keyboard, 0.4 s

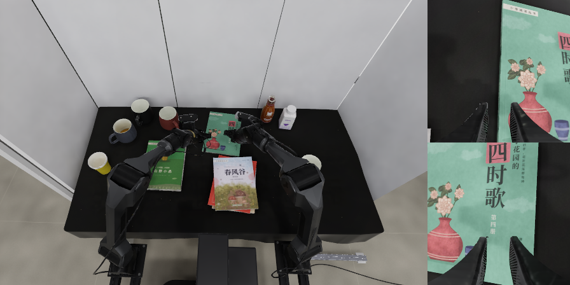R 106 901 575, -20 87 46, 96 28 -11, 19. L -51 908 590, 29 78 55, 96 -27 -12, 20. Camera 970, 1 85 52, 100 -1 0

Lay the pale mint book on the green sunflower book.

R> d10 f2 w30 e1 l1 x1 L> d11 f1 w33 j1 x1
